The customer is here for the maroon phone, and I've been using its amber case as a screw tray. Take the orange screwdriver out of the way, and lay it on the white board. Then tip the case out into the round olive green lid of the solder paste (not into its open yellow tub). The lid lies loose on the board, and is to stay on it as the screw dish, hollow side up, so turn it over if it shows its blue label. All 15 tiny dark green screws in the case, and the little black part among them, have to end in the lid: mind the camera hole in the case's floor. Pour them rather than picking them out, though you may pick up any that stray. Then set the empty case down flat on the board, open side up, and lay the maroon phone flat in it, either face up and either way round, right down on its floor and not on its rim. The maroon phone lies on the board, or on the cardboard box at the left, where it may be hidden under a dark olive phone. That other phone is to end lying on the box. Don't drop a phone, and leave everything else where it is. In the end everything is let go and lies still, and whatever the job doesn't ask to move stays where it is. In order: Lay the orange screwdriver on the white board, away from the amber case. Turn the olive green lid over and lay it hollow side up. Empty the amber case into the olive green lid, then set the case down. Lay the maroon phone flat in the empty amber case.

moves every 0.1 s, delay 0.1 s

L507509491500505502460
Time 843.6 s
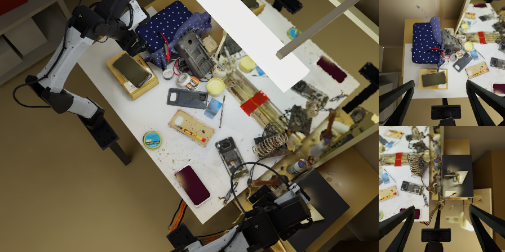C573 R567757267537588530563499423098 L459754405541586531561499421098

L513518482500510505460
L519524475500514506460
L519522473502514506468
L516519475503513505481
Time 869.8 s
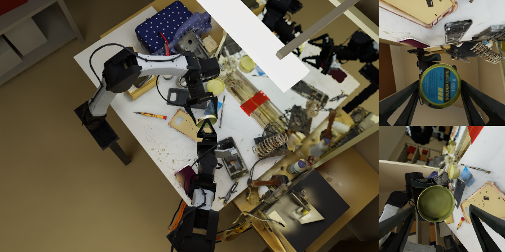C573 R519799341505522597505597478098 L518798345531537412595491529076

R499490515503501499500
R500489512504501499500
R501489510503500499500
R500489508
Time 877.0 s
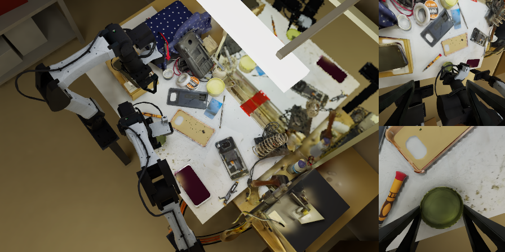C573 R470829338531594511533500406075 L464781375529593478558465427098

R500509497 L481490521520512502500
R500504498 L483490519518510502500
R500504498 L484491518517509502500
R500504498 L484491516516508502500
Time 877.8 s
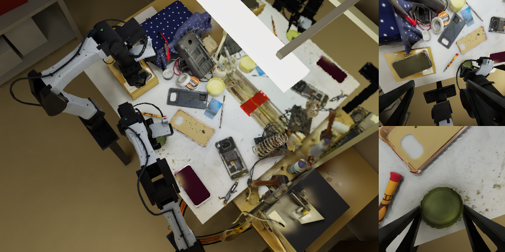C573 R470830338532594511531500405075 L457778384524597499543489411098

R499504498 L489492510510504501500
R500504498 L489491511511504501500
R500504498 L490491509510503501500
R500504498 L492492508508502500500
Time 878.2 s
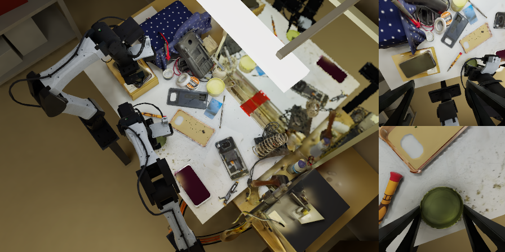C573 R470830338533594511531500405075 L455777386523597504539494408098

R500504498 L493493506506501500500
R500504498 L494494505505500499500
R500503498 L495494504505499499500
R500504498 L495494504505499499500
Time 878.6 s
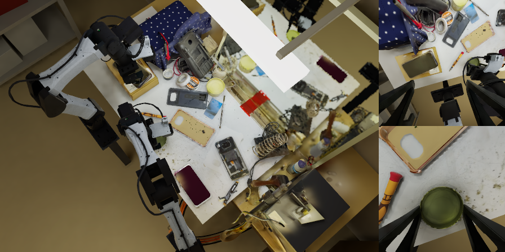C573 R470830338533594511531500405075 L454777386522597505538496407098

R500503498 L496494504504499499500
R500504498 L497495503503499499500
R500503499 L498497502
R500504498 L499498501
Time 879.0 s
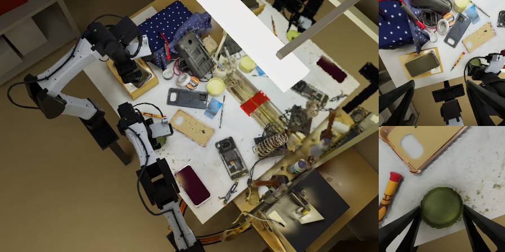C573 R470830338533594511531500405075 L453776387523597508538499408098

R500504498 L500499501
R500503498
R500503498
R500504499
R500504499499500500524
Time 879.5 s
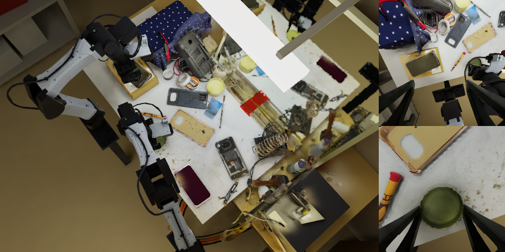C573 R470830338533594511531500405075 L453776387523597509538499408098

R500504498499500500524
R500499500500499500514
R500500500500500500500
R500500500
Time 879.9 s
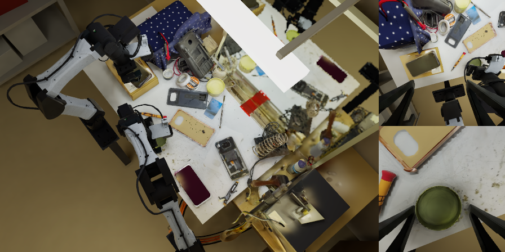C573 R470832337534594508530498405097 L453776387523597509539499408098

hold
hold
hold
R499489504503499502500 L506507495500504497500
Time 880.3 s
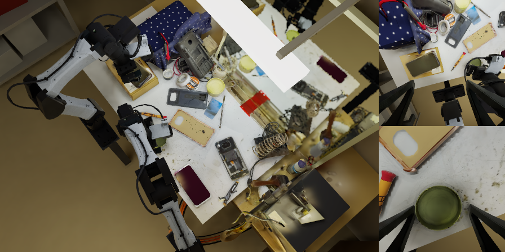C573 R470832337534594508529498404097 L453776387523597509539499408098

R497478506505499503500 L513515489500509493500
R496467508508499504500 L517526479498514491500
R495454510511499506500 L520535469494518491500
R495453510511499506500 L515530471493516494500
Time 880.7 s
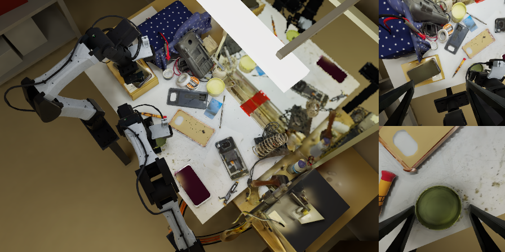C573 R470831337533594508529498404097 L458778388534593513532501405098

R508448502512495504500 L515531469493516494500
R520447494511491502500 L519532469494518491500
R522450493510490501500 L515529470493516494500
R526451494510489500500 L512529470493516495500
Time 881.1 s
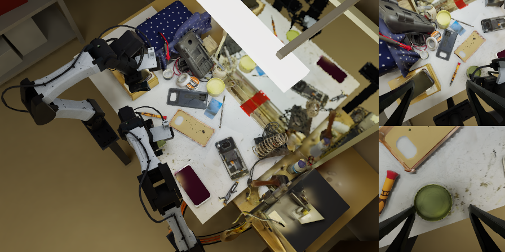C573 R471826333530595512533501406097 L465785382545589507518498402098

R533453491509488499500 L514528471494516494500
R538453486508486498500 L514531469493517493500
R539450487509485498500 L514532468493517493500
R538451486509484498500 L514532467493517493500
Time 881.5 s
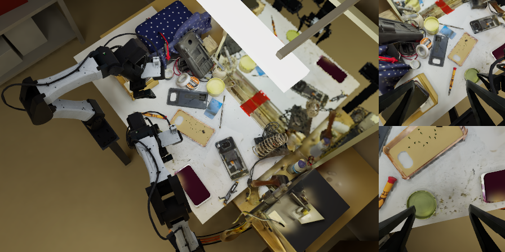C573 R480820327528595516544503410097 L471792378554584500504497400098

R538453485508484497500 L513531466493518493500
R538456484508484497500 L512531466493518494500
R537457483508483497500 L511533466493518494500
R537458482508483497500 L510535466493518495500
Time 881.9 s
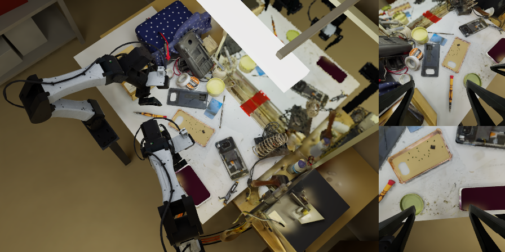C573 R491812319526594522556504417097 L478798373563577491489498401098

R536458482508483497500 L509536465493518496500
R536460482508483497500 L509536465493518496500
R536461481508483496500 L508536465493518496500
R536462480508483496500 L506536465493518496500
